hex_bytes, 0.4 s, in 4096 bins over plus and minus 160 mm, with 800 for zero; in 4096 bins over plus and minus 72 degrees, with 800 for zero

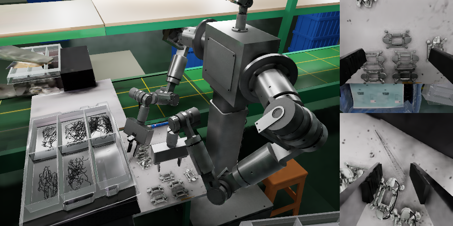R -200 933 995, -29 90 -32, -74 0 67, 40. L -5 873 838, -7 98 20, 94 0 33, 94. Camera 985, 0 56 83, 100 0 0

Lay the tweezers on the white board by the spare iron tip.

7A480A981800800800962800800800800800800074
